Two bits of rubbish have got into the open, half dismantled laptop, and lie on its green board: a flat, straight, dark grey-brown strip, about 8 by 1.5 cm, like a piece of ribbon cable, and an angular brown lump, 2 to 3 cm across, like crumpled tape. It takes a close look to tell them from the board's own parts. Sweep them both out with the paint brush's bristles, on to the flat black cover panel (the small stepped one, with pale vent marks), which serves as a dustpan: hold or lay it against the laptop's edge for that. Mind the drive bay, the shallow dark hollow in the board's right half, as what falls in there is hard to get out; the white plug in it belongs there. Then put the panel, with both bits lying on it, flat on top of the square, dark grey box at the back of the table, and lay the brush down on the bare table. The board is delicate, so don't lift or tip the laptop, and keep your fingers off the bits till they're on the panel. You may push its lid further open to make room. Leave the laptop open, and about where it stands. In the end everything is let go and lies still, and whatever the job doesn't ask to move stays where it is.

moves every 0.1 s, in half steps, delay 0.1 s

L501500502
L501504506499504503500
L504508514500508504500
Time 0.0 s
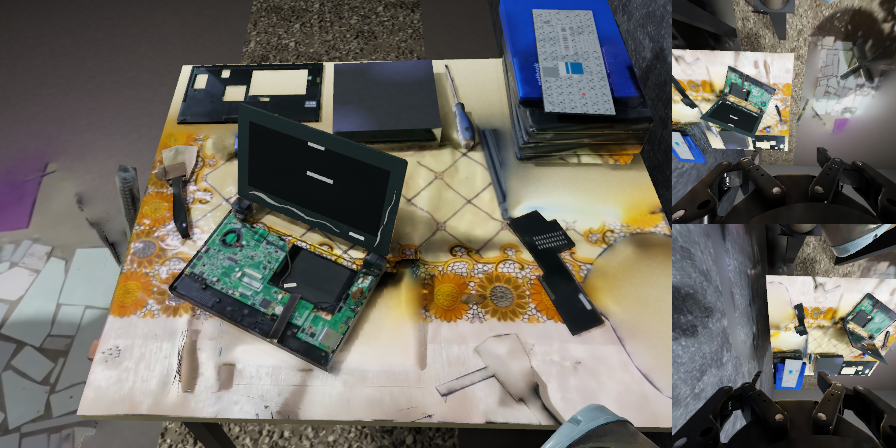C554 R593572345501588548400500501087 L414571349502587549400503500087

L507514524501514509500
L509522534501520513500
L512530544501526518500
L516538554501532521500
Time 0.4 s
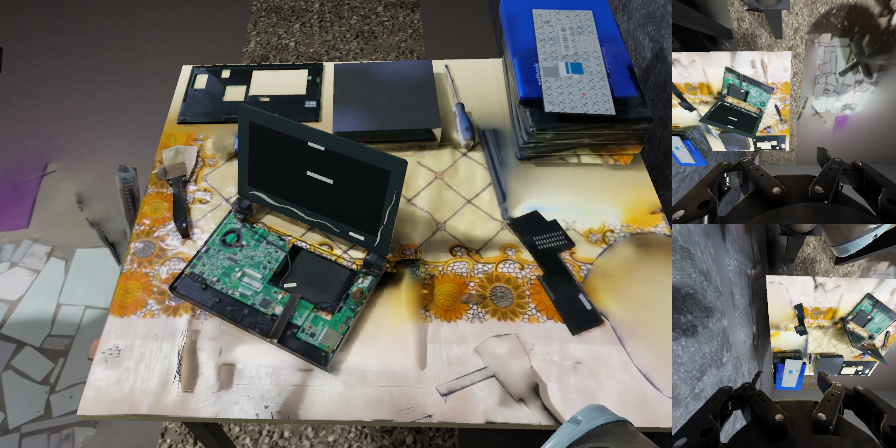C554 R593572345501588548400500501087 L414573352502587549400499506087

L518544561501536525500
L520552569502542527500
L522560576502548531500
L523566582502552534500
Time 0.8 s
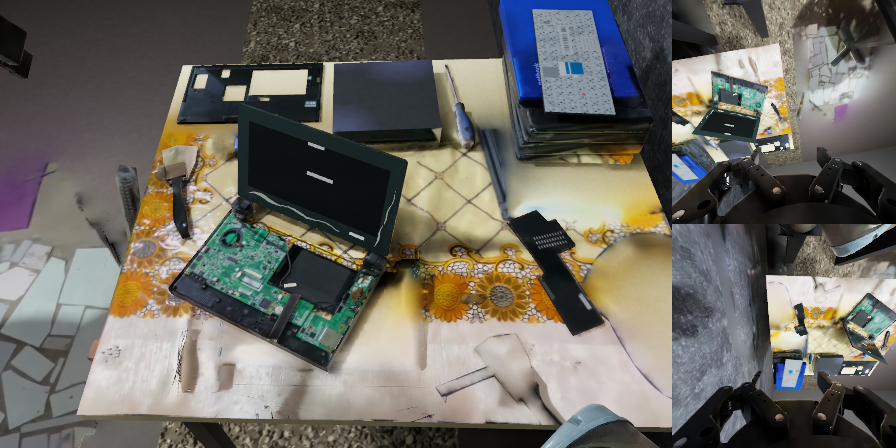C554 R593572345501588548400500501087 L417578360501587550403488522087

L524574583501556537500
L526582587500560539500
L526590587501564544500
L526596587502568546500
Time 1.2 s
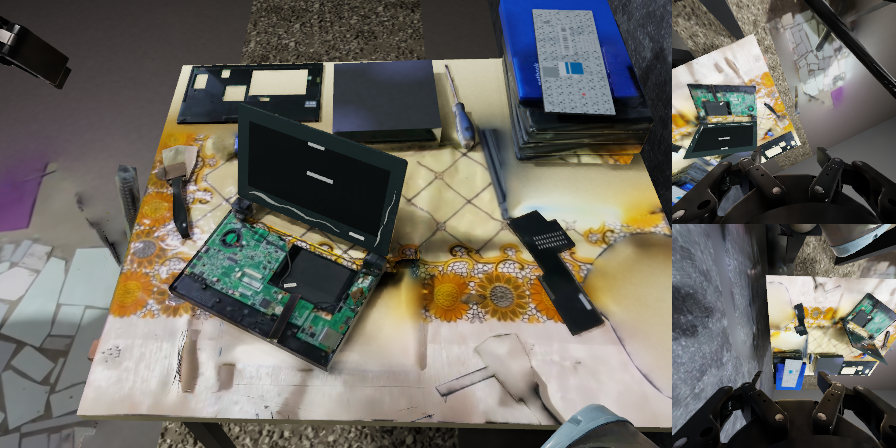C554 R593572345501588548400500501087 L419587370499586550414474544087

L526602587500570547500
L527608584499572549500
L526614580499574549500
L524618576498576552500
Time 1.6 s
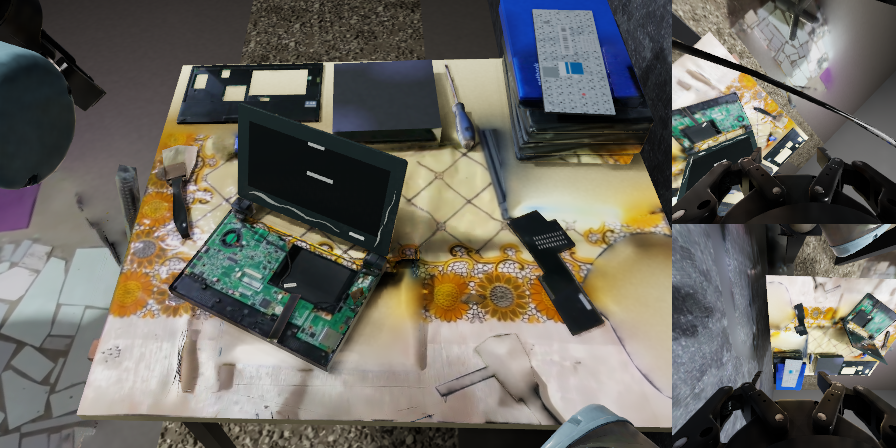C554 R593572345501588548400500501087 L423599381497586551437458566087

L523622570498578552500
L522626564498580555500
L519628559498580555500
L517630553496580556500
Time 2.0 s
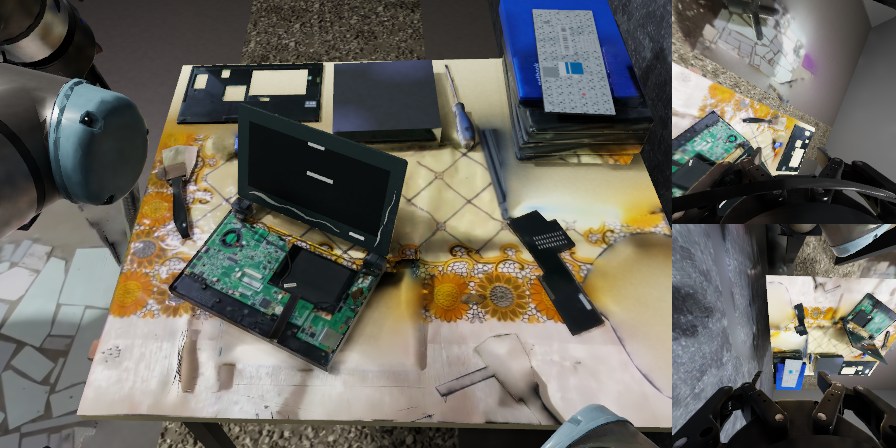C554 R593572345501588548400500501087 L425613389495585552472449581087

L516630546496580556500
L515630540496578556500
L510628533496578556500
L509626527495578554500
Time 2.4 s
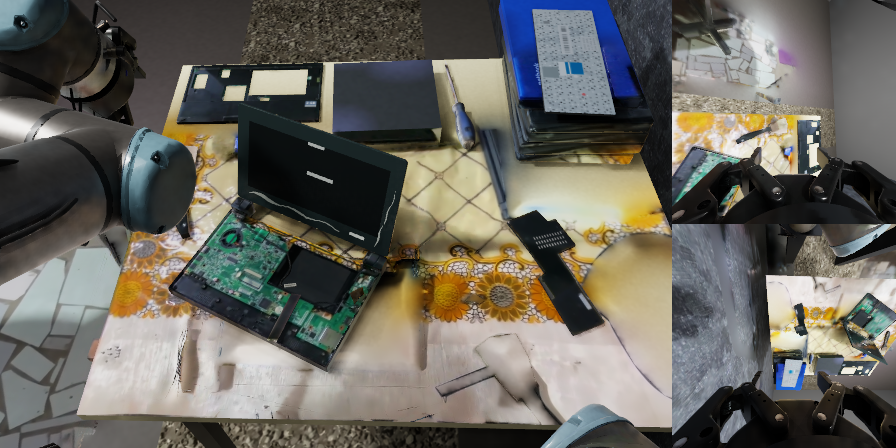C554 R593572345501588548400500501087 L427629395492584553512448585087

L507624519495576554500
L504620514492574553500
L502616508494572552500
L499610503493570551500
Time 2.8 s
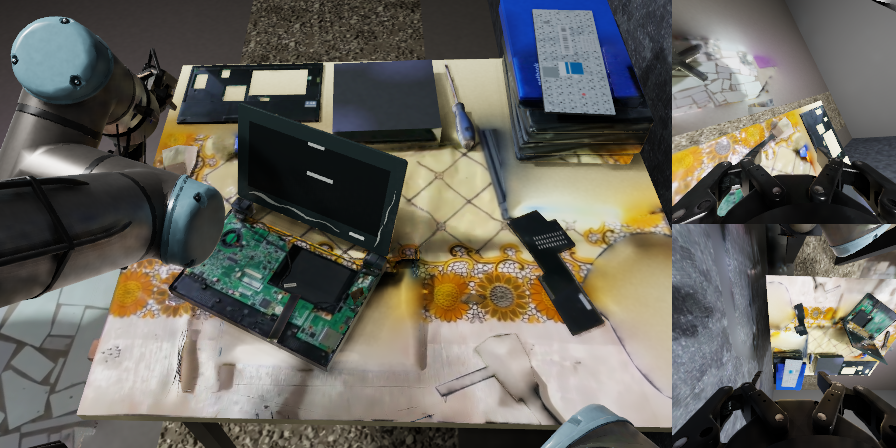C554 R593572345501588548400500501087 L428643398490584554549457576087

L499604498492566549500
L497598495493564546500
L495590491493560544500
L496584489492556542500
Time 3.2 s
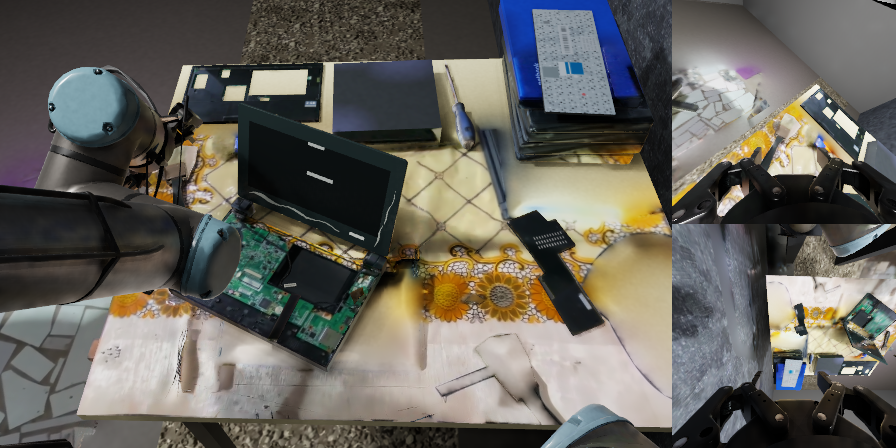C554 R593572345501588548400500501087 L427656398488583554575472560087

L495576487493552539500
L495570487494548536500
L494562485494544534500
L495554487495540531500
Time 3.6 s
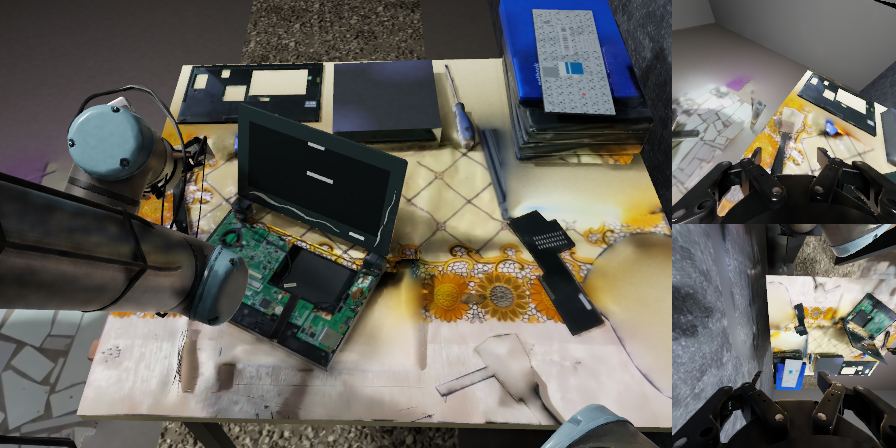C554 R593572345501588548400500501087 L427665396487583555590486542087

L495546487496534525500
L496538489496528521500
L497530490496522516500
L498522492497516511500
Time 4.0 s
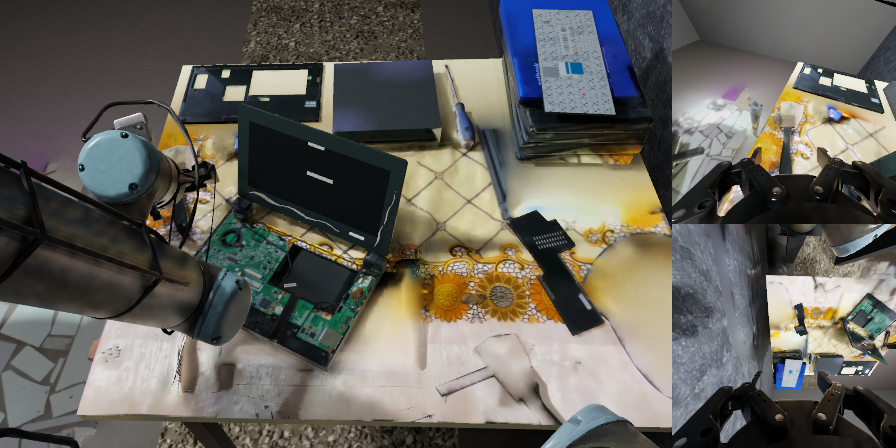C554 R593572345501588548400500501087 L426670395486582555595497530087

L497514495498510508500
L498508497500506504500
L499506498
hold
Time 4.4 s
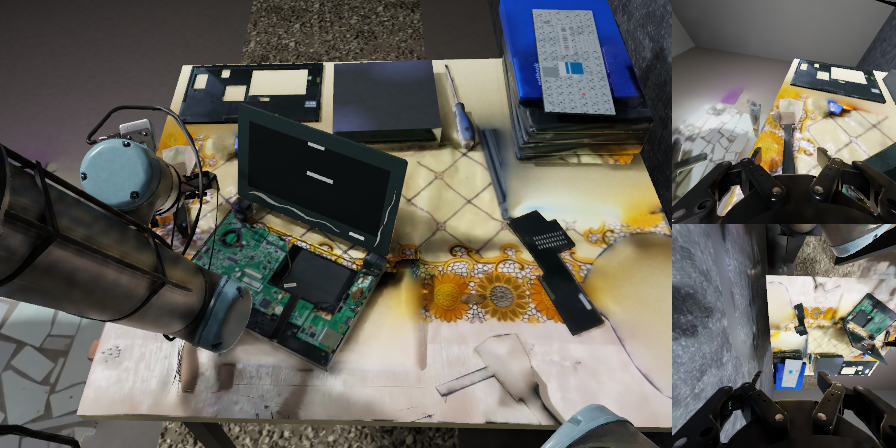C554 R593572345501588548400500501087 L426671394485582556597500526087

hold
hold
hold
hold
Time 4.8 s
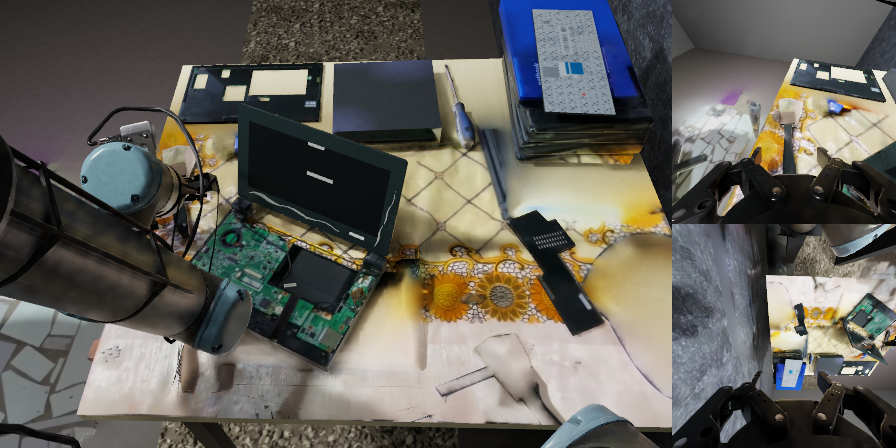C554 R593572345501588548400500501087 L426672394485582556597500525087

hold
R501504502499496498500
R503510505498492497500
R504516507498486492500
R507526512497478490500
R508534514495472487500
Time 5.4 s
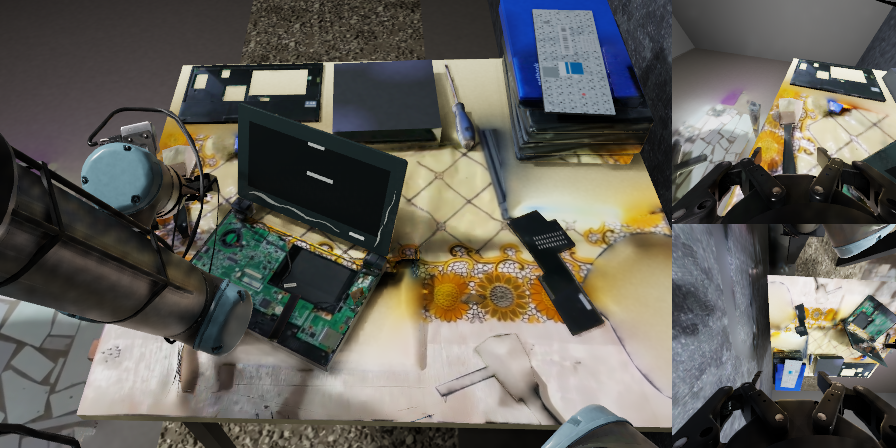C554 R593573345501588548400502497087 L426672394485582556597500525087

R510540517494466485500
R511548519494460482500
R511556522492454479500
R512562523491448477500
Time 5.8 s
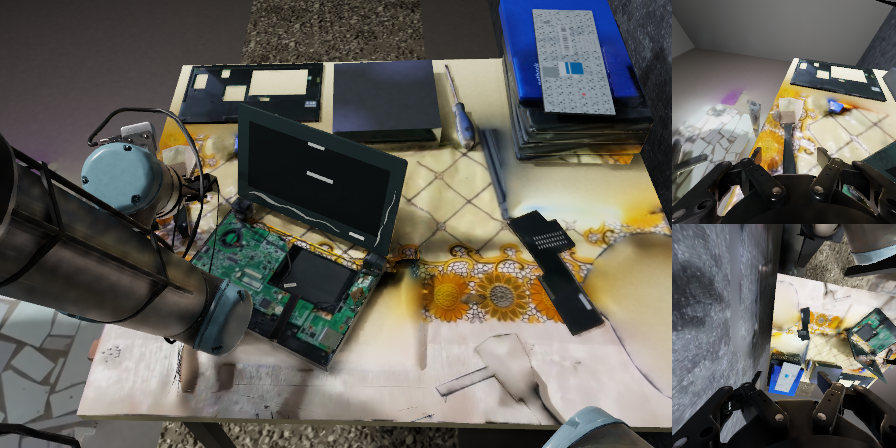C554 R595578347500589546402509483087 L426672394485582556597500525087

R511570526490442476500
R509576527491436473500
R509582527491432473500
R506588526490426471500
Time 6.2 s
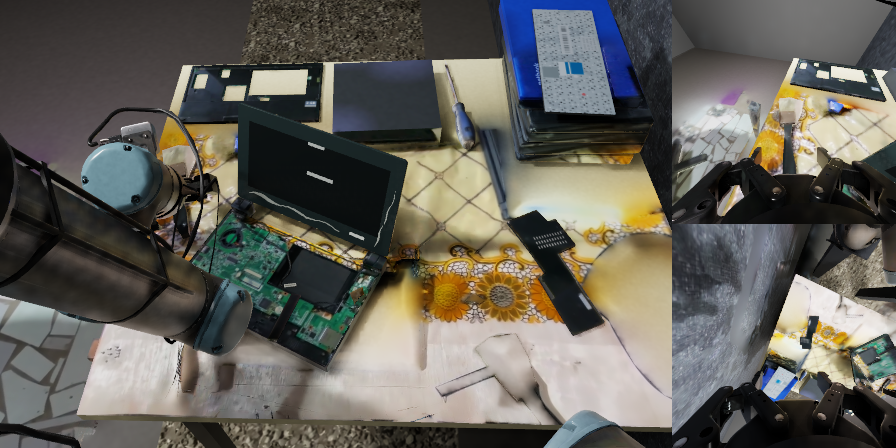C554 R596586350498591542411517459087 L426672394485582556597500525087

R505594527490422471500
R502600527489418469500
R499604526489414469500
R495608524489412469500
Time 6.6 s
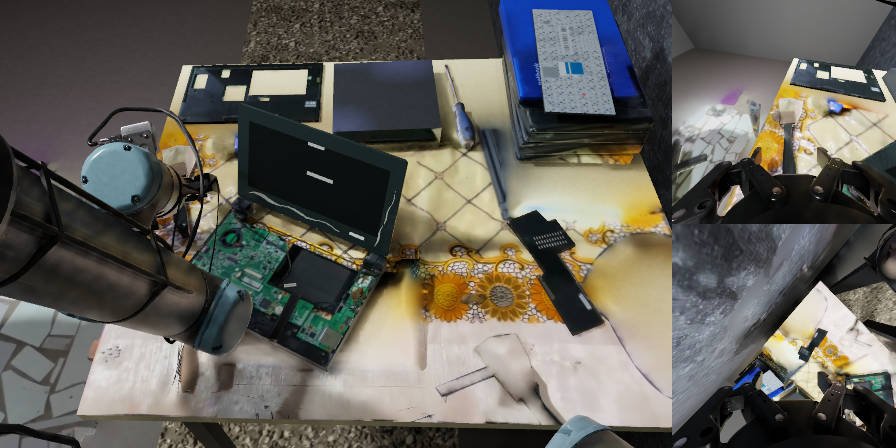C554 R597597354497593537431525432087 L426672394485582556597500525087

R492612521489408469500
R490616518489406469500
R486618515489404469500
R482620513490402471500
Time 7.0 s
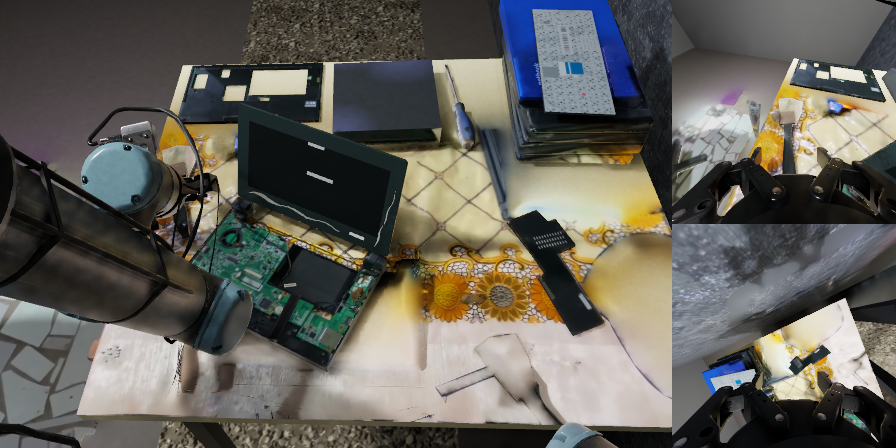C554 R596611356496595531466528410087 L426672394485582556597500525087

R479620508488400472500
R475620505488398472500
R472620500489396474500
R470620497490396476500
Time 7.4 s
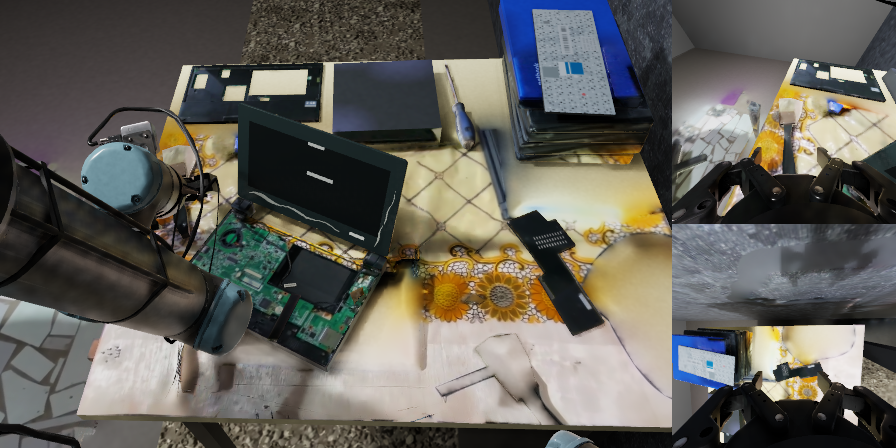C554 R593625357495597525509525404087 L426672394486582556597500525087

R470618492488396477500
R468616489489398478500
R465614484488398479500
R465612481489400481500
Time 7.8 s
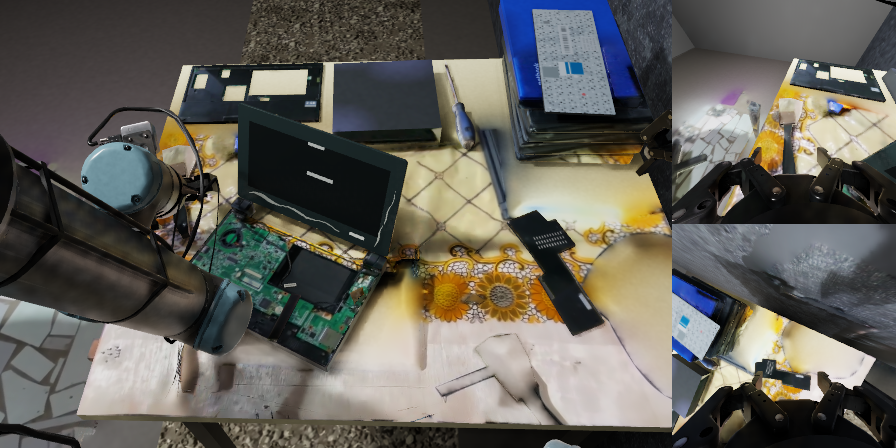C554 R590639356495598518551518416087 L426672394486582556597500525087

R463608478490402483500
R464604475489404486500
R464598470489406486500
R465594469490408487500
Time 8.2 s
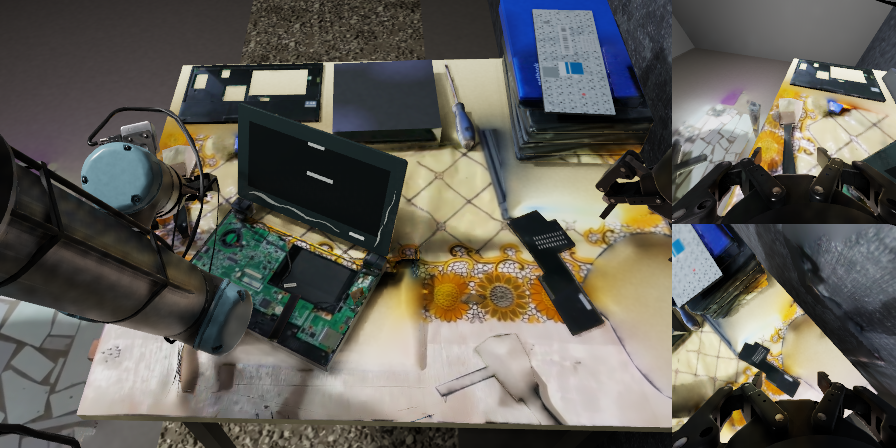C554 R585652354496599512582510443087 L426672394486582556597500525087

R466588467491412489500
R468582466491416489500
R468576466490420492500
R471570466490426492500
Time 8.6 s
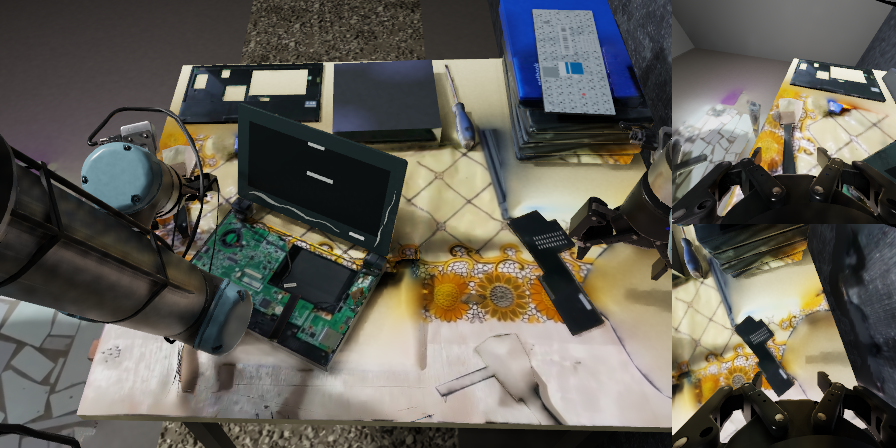C554 R581662350497600507597504476087 L426672394485582556597500525087

R472564468491430493500
R474558469492436495500
R477552469492442495500
R481546472493450497500
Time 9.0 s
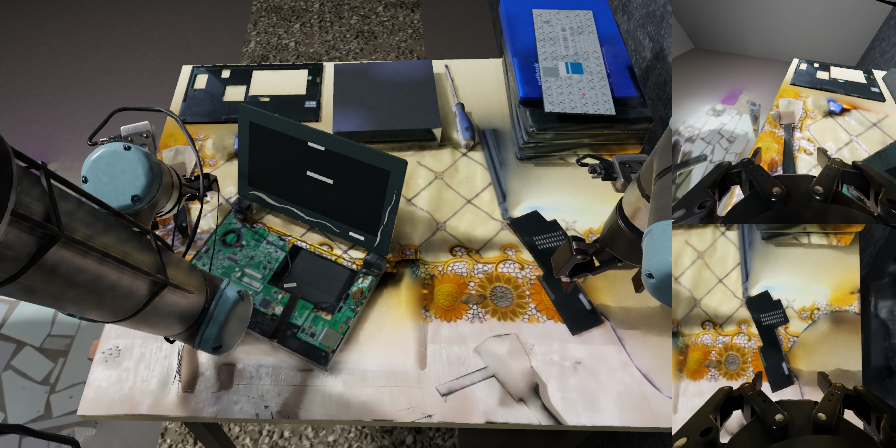C554 R578670346499600503600501504087 L426672394485582556597500525087

R483540475493456497500
R485532479496464498500
R488526484496472498500
R490518487497480499500
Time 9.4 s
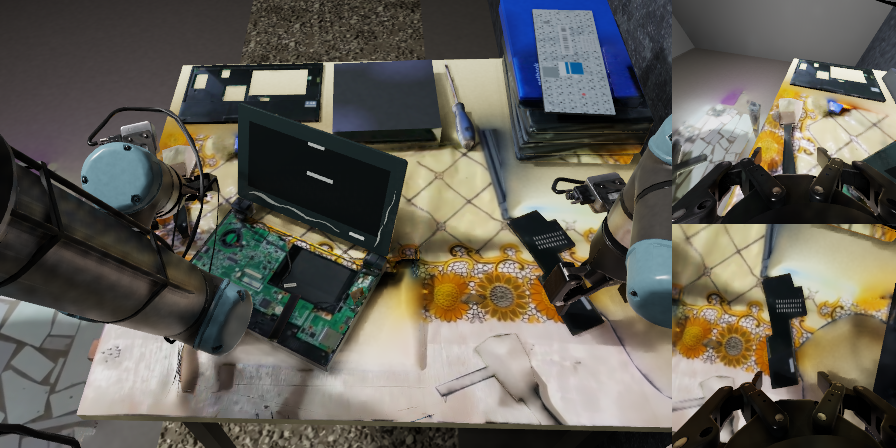C554 R576674343499600501598500522087 L426672394485582556597500525087

R495512491497486499500
R497508495497492499500
R498504497
hold
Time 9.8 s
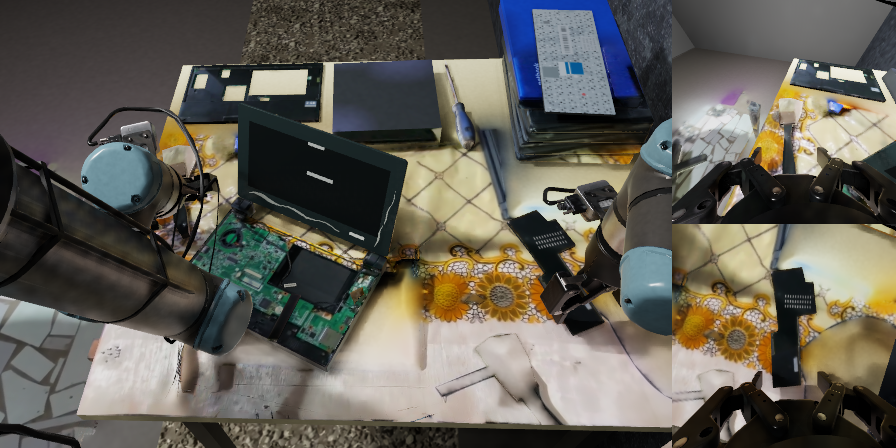C554 R575676342500600500596500527087 L426672394485582556597500525087

hold
hold
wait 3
R501502502502500499490 L499502503500500500485
R500504500502502499490 L500504504500500500485
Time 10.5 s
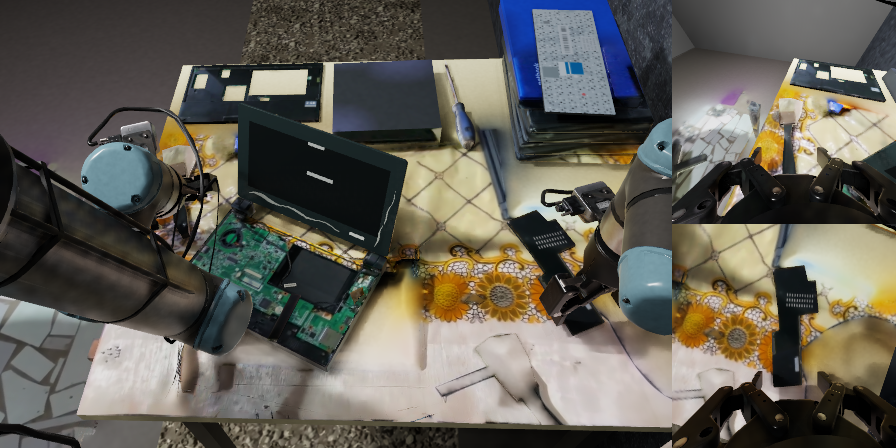C554 R575676342500600499596500527087 L426672394485582556597500525087

R498506501502502499490 L499506505500500500485
R497508499 L500506507
R497508499500502500487 L500504507500500500483
R497508499500500500490 L500504507500500500485
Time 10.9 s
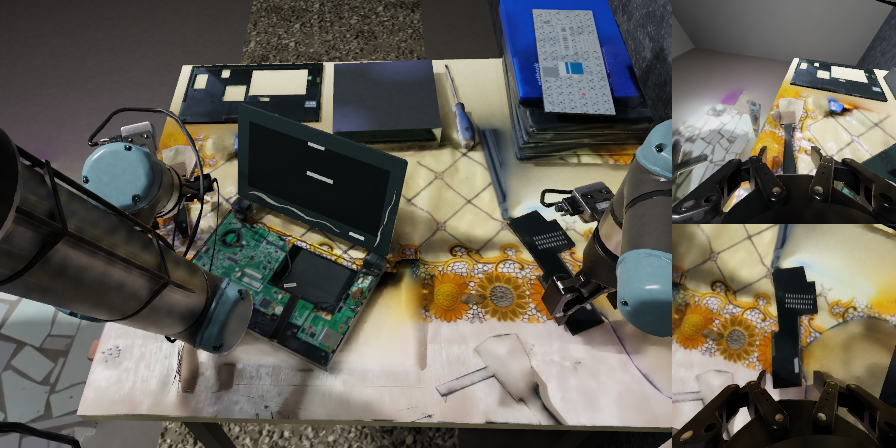C554 R575676343500600500596500527077 L425672395485582556597500525072

R498506497498500501490 L498504508500500500485
R498506497498500501490 L498506508500500500485
R498506497 L498506508
R498506497 L500504507
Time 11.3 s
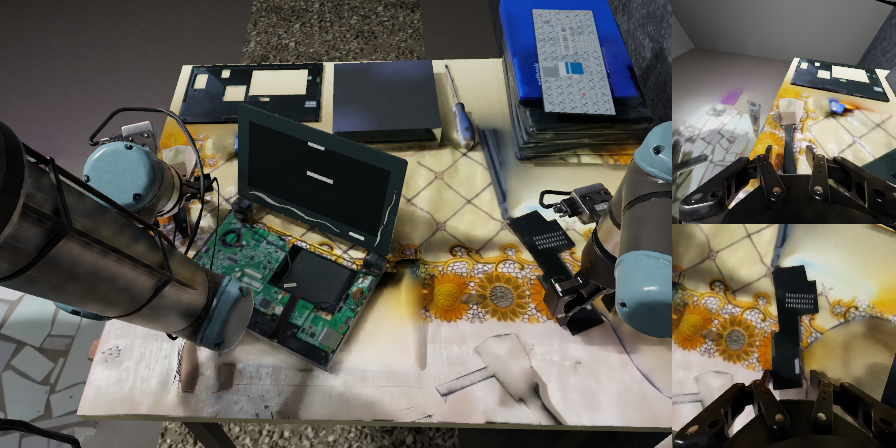C554 R575677342500600500596500527067 L425673395485582556597500526057

R499504498 L500504507500500500485
L500504507500500500485
L500504507500500500485
L500504507
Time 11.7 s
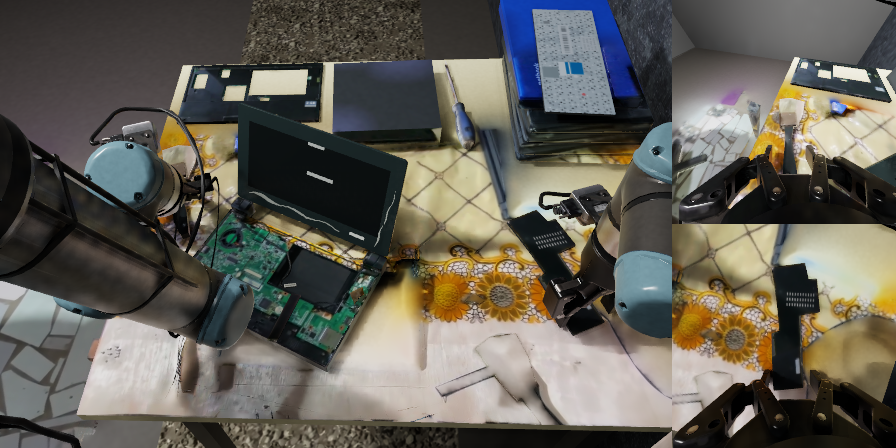C554 R575677342500600499596500527067 L425674396485582555597500526044

L500506507
L500504507
L500504504
L500502504
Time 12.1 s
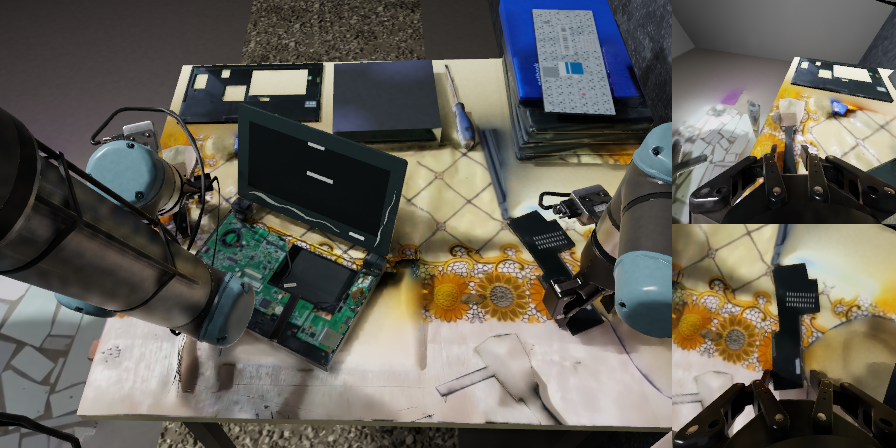C554 R575678342500600499596500527067 L425674397485582555597500526041

hold
hold
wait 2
R500500500502500499460 L501500502500500500460
R500500500502500499460 L500500500500500500460
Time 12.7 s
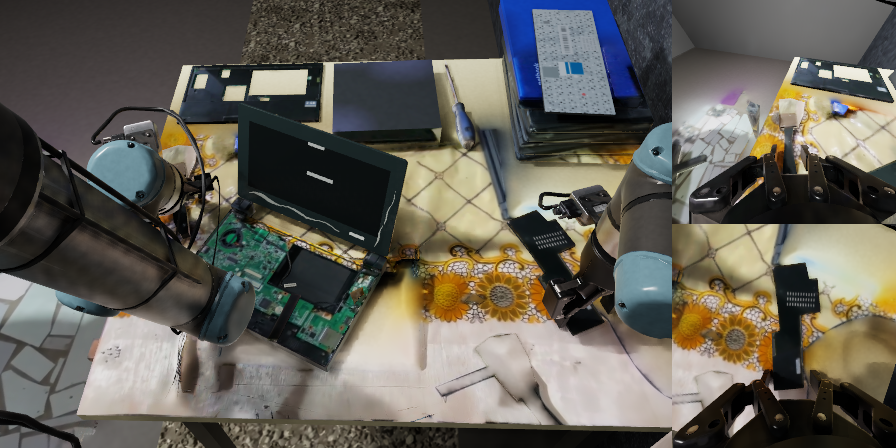C554 R575678342500600499596500527067 L425674397485582555597500526041

R500500500502500499460 L500500500500500500460
hold
R500500500500500500460 L500500500500500500472
R500500500500500500460 L500500500500500500480
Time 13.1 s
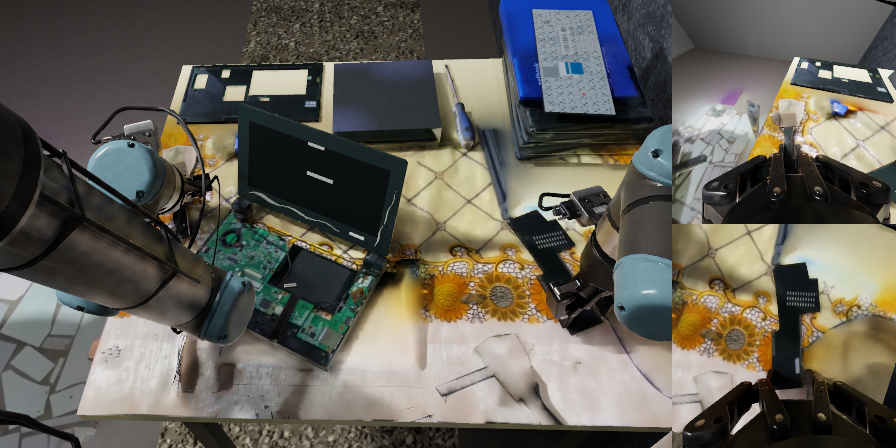C554 R575678342500600500596500527055 L425674397485582556597500526019

R500500500500500500460 L500500500500500500480
R500500500500500500460 L503472493499500498480
L506442487
L521414462489494490490
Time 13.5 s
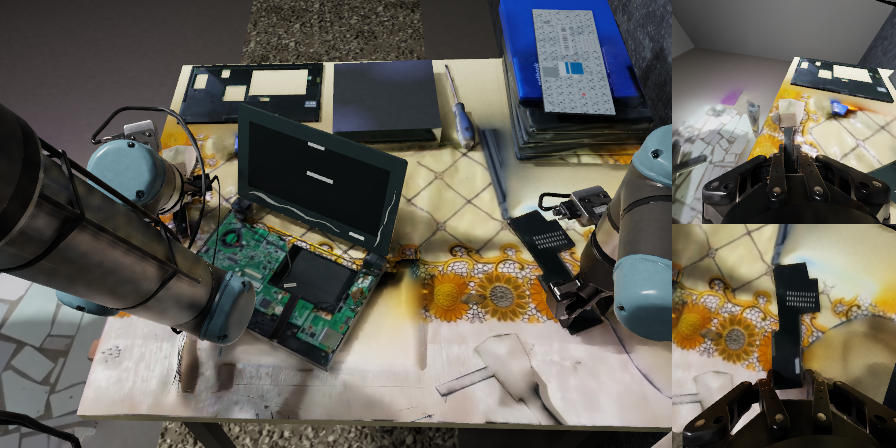C554 R575678342500600500596500527055 L425673397485582555597500526019

L536396435480488482490
L551390409471484475490
L560388390465480469490
L567386379462478467490
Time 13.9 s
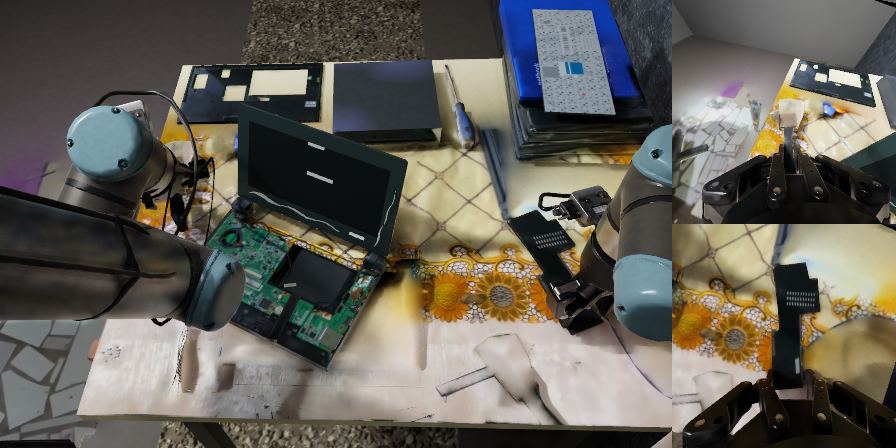C554 R575678342500600500596500527055 L429661389489587547595495531019

L570386372461476465490
L553412401470482473490
L555412400470482473490
L555412397470480473490
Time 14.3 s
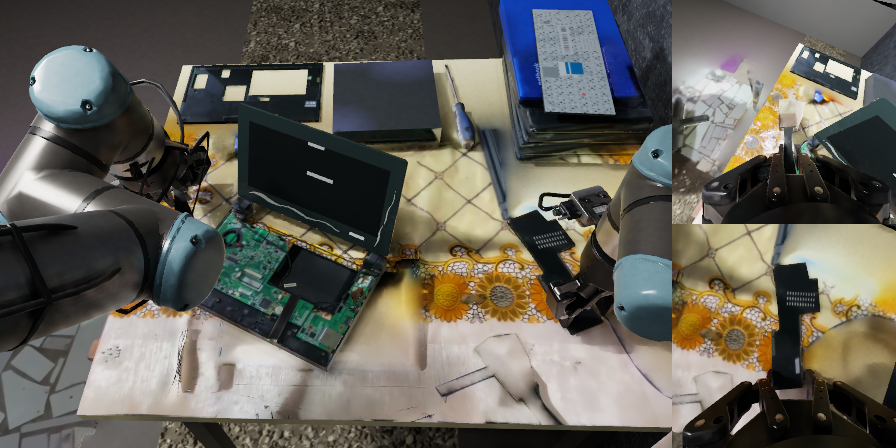C554 R575678342500600500596500527055 L437649376498594533591488540019

L562404389467480471490
L568396380463478469490
L553418406471482475490
L537442434480488482490
